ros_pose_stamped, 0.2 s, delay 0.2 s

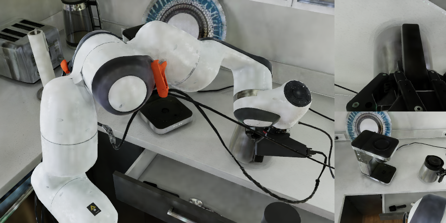R 537 297 137, 2 47 -88, -99 11 3, 30. Camera 193 -501 909, 4 78 -63, 100 -5 0
pose: {position: {x: 0.5374, y: 0.2969, z: 0.1368}, orientation: {x: -0.646, y: 0.724, z: 0.173, w: 0.168}}
gripper: {position: 0.0298}

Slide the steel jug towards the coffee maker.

pose: {position: {x: 0.4775, y: 0.3393, z: 0.1542}, orientation: {x: -0.572, y: 0.778, z: 0.158, w: 0.206}}
gripper: {position: 0.0003}
